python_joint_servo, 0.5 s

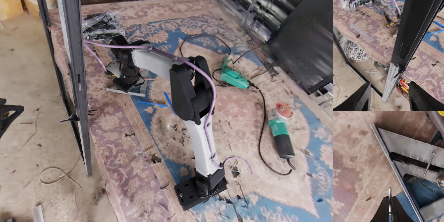R joints 17 131 107 -53 -1 -20, 469 -102 64, 19 9 -98, 60 -80 5, 2. L joints 12 68 67 -49 42 38, 310 198 297, 60 -56 -57, -68 -74 2, 38. Camera 22 23 675, 40 -36 -84, -38 -90 20
right.servo_j([0.299, 2.293, 1.859, -0.931, -0.026, -0.351])
right.gripper.move(0.002)
left.servo_j([0.202, 1.183, 1.163, -0.859, 0.734, 0.661])
left.gripper.move(0.038)

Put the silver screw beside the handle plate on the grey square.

right.servo_j([0.261, 2.488, 2.185, -1.048, -0.011, -0.088])
right.gripper.move(0.000)
